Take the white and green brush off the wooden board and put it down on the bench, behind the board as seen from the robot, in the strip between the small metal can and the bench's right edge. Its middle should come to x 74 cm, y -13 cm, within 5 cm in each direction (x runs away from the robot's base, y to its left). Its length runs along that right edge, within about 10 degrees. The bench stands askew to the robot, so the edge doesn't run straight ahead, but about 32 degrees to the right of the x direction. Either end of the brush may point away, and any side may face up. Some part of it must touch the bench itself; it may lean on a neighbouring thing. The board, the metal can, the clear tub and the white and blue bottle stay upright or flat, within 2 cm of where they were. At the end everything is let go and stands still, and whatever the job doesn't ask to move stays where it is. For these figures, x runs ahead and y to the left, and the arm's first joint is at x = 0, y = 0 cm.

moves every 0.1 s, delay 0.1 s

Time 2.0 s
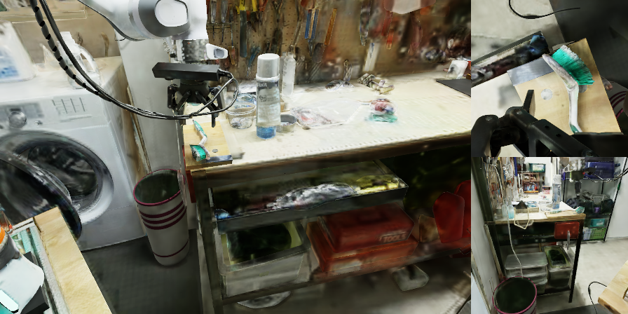C534 R473586414497599488402499519087e391477349

R507505507496493500500
R507505508496494500500
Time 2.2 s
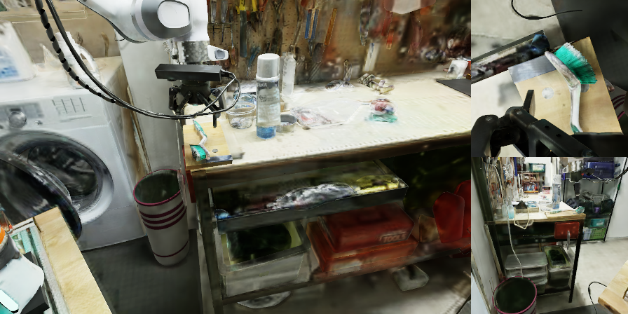C534 R473587415498599486401500516087e392477350

R507505508497494500500
R508505508497494500500
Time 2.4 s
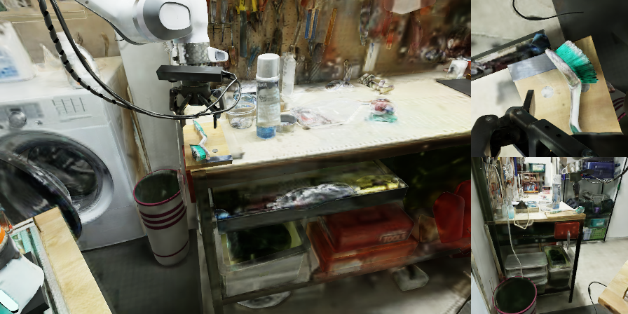C534 R474588415498599485401500514087e392477351

R507503506497495500500
R507501505498496500500
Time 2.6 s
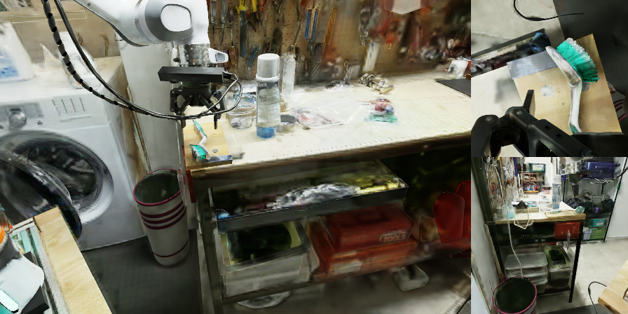C534 R474589416498599484401500512087e393478352

R506499503498497500500
R506498503
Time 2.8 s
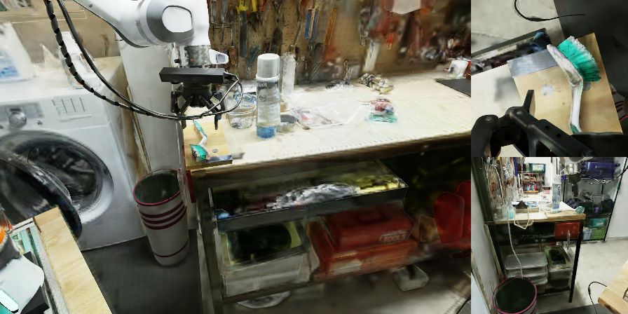C534 R474590416498599483401500512087e394478353

R506497502
R505497502
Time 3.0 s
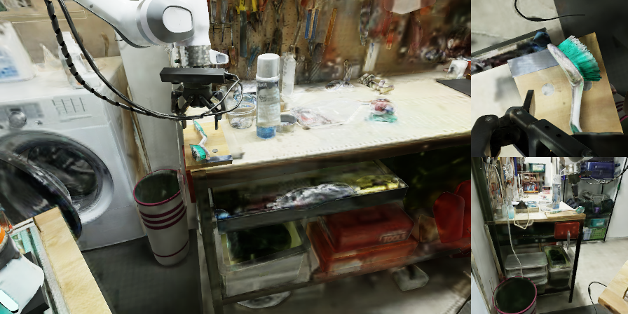C534 R474590417498599483401500511087e394478353

R504498501
R502499501
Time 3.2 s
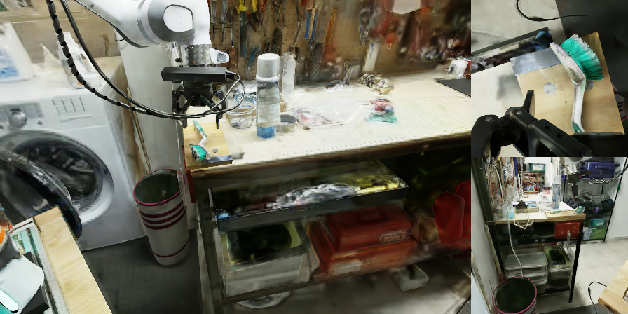C534 R475589417499599483401500510087e394478353

hold
hold
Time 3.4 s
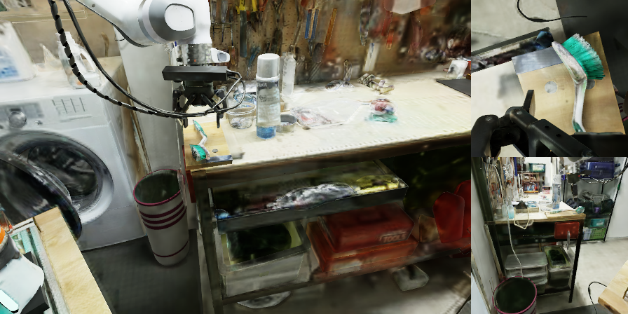C534 R475589417499598482400500509087e394479354

hold
hold
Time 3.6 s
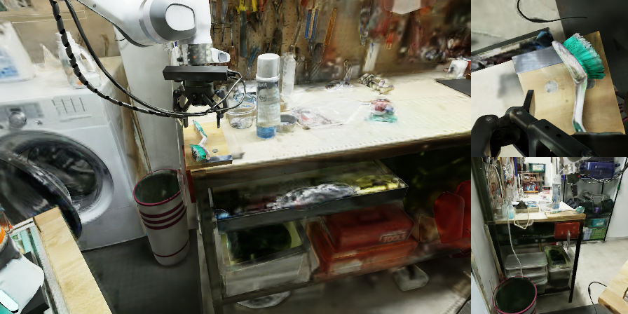C534 R475589417499598482400500509087e395479354

hold
hold
R498502505501501500460
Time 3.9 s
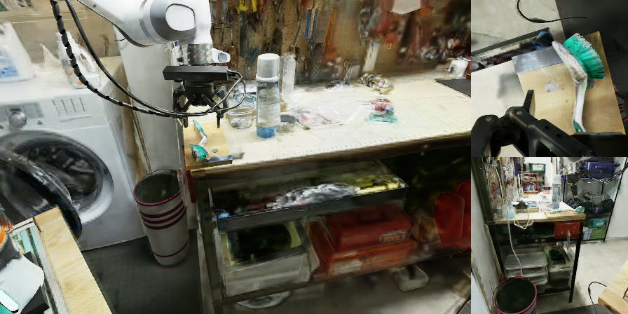C534 R475589417498598482400500509087e395479354

R496504512501501500460
R494512517501502500460
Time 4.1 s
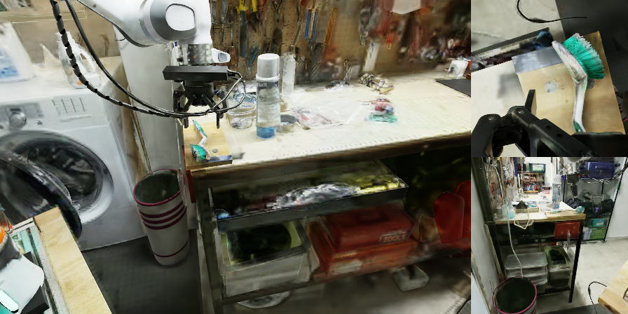C534 R475589417498598482400500509085e395479354

R493520521501503500465
R495519518501503500475
